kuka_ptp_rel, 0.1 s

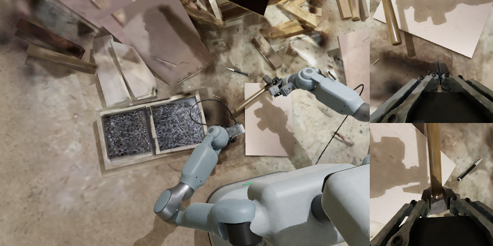R joints -26 46 -36 72 -22 2 -45, 495 -225 81, 22 28 -93, 89 34 31, 24. L joints 54 -53 19 -101 10 37 46, 298 21 112, 6 -47 -88, -99 -13 0, 2. Camera 200 331 1525, 15 -4 -99, -26 -97 0

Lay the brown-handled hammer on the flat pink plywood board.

R: PTP_REL {A1 -0.04, A2 -0.76, A3 -0.29, A4 0.13, A5 -0.20, A6 1.61, A7 -0.02}
R: GRIP(0.0)
L: PTP_REL {A1 1.14, A2 -1.22, A3 0.16, A4 -0.03, A5 0.87, A6 0.25, A7 -1.54}
L: GRIP(0.0)
